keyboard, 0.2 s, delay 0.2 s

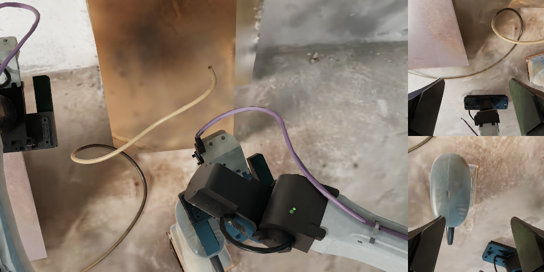R 43 866 301, -25 83 49, 87 -2 48, 87. L -276 757 378, -5 89 45, 99 0 12, 87. Camera 1068, 0 89 46, 100 0 0

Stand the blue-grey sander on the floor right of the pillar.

R> a10 f3 s1
